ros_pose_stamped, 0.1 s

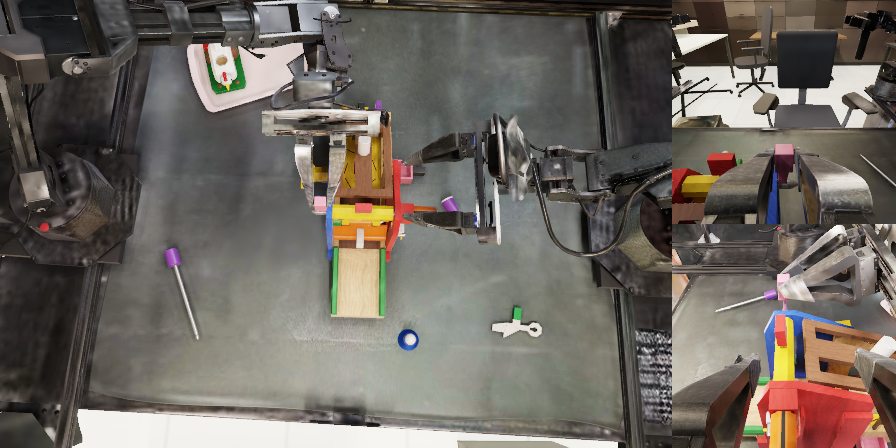R -8 -57 221, -2 96 -29, 100 2 2, 63. L -24 59 207, -96 -1 -28, -1 100 -1, 15. Camera -225 26 863, 25 2 -97, 5 -100 0
right_pose: {position: {x: -0.0083, y: -0.0566, z: 0.2209}, orientation: {x: -0.557, y: -0.578, z: -0.422, w: 0.421}}
right_gripper: {position: 0.0625}
left_pose: {position: {x: -0.0236, y: 0.0590, z: 0.2069}, orientation: {x: 0.001, y: -0.799, z: 0.005, w: 0.601}}
left_gripper: {position: 0.0149}

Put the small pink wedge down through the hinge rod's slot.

right_pose: {position: {x: -0.0083, y: -0.0567, z: 0.2209}, orientation: {x: -0.557, y: -0.578, z: -0.422, w: 0.421}}
right_gripper: {position: 0.0628}
left_pose: {position: {x: -0.0236, y: 0.0590, z: 0.2031}, orientation: {x: 0.003, y: -0.800, z: 0.003, w: 0.600}}
left_gripper: {position: 0.0000}
